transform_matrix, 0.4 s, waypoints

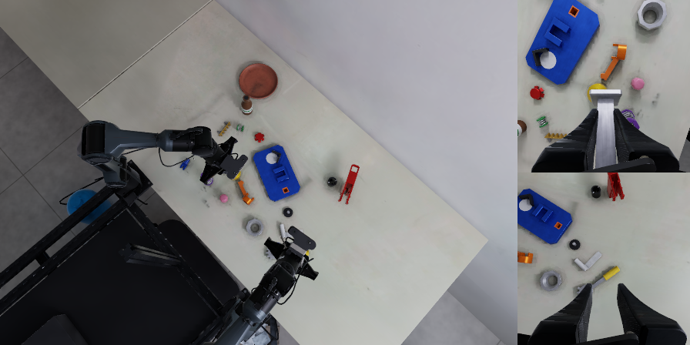R 237 -267 217, 45 9 -89, 19 -98 0, 29. L 261 67 167, 12 -18 -98, -98 -20 -9, 18. Camera 105 -255 1337, 18 20 -96, 73 -68 0
right matrix: 0.872 0.187 0.452 0.237 0.165 -0.982 0.087 -0.267 0.461 -0.001 -0.888 0.217; gripper: 0.029
left matrix: 0.181 -0.976 0.124 0.261 -0.964 -0.201 -0.176 0.067 0.197 -0.088 -0.976 0.167; gripper: 0.018

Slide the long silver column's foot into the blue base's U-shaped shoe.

right matrix: 0.873 0.199 0.446 0.237 0.173 -0.980 0.098 -0.265 0.457 -0.008 -0.890 0.221
left matrix: -0.177 -0.932 0.316 0.301 -0.984 0.160 -0.081 0.073 0.025 -0.326 -0.945 0.165; gripper: 0.000
